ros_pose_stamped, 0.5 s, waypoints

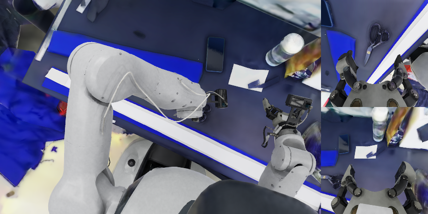R 457 -246 187, 80 12 -58, 14 -99 -1, 121. L 334 35 116, 10 -22 -97, -90 -43 0, 107. Camera 217 140 1033, 7 3 -100, 37 -93 0
right_pose: {position: {x: 0.4574, y: -0.2461, z: 0.1869}, orientation: {x: -0.887, y: -0.063, z: -0.455, w: 0.036}}
right_gripper: {position: 0.1206}
left_pose: {position: {x: 0.3339, y: 0.0346, z: 0.1161}, orientation: {x: 0.839, y: -0.531, z: 0.101, w: 0.065}}
left_gripper: {position: 0.1073}

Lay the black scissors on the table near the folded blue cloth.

finished: true
